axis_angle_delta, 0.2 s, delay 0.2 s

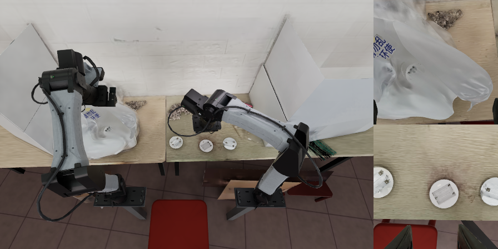R 233 -49 195, 33 -1 -94, 9 -99 4, 39. L 274 341 306, 49 0 -87, 1 -100 1, 98. Camera -186 41 867, 54 -2 -84, 0 -100 3

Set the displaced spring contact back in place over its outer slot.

right position: 0.5 -0.4 1.4; rotation: 0.24 -0.54 -0.81 7.4; gripper: 4.0
left position: 0.0 0.0 0.0
